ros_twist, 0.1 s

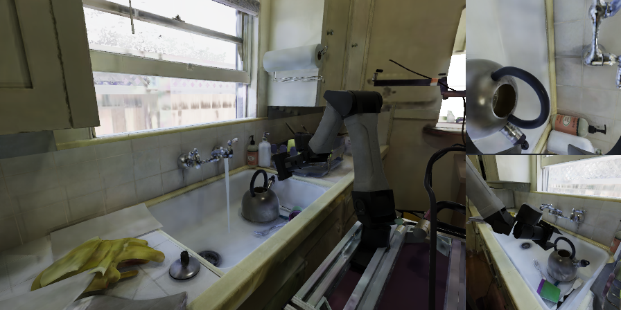R 442 -242 92, 91 2 -41, 41 -6 91, 58. Camera -77 617 408, 65 -72 -25, -74 -67 0

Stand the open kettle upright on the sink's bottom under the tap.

twist: {linear: {x: 0.000, y: 0.000, z: 0.000}, angular: {x: 0.00, y: 0.00, z: 0.00}}
gripper: {position: 0.058}
